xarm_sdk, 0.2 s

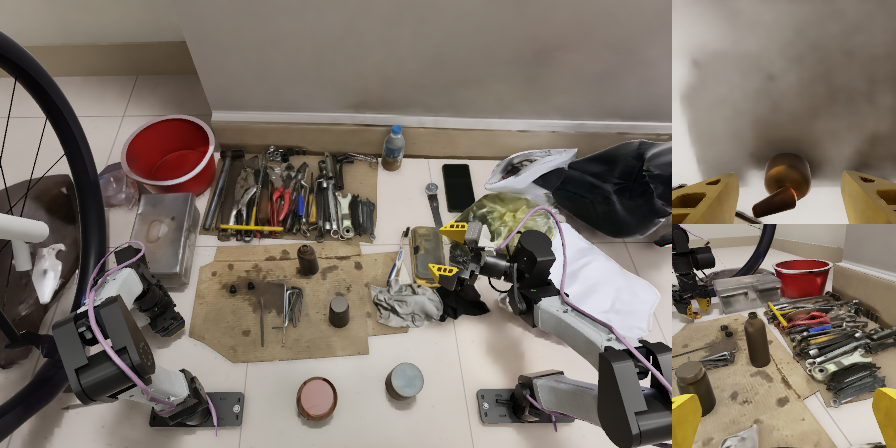R 289 -172 211, 38 92 -10, 93 -38 0, 88. L 208 461 19, -1 0 -100, 77 64 -1, 54. Camera -104 44 994, 51 1 -86, -1 -100 -1
right.set_servo_cartesian([288.8, -172.0, 210.8, 178.5, -84.1, 69.2])
right.set_gripper_position(788)
left.set_servo_cartesian([207.8, 461.4, 19.4, -179.5, -0.1, 129.6])
left.set_gripper_position(482)

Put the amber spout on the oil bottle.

right.set_servo_cartesian([288.6, -171.9, 211.1, 179.0, -84.0, 68.8])
right.set_gripper_position(792)
left.set_servo_cartesian([206.8, 460.4, 12.5, -179.9, 0.1, 129.0])
left.set_gripper_position(488)
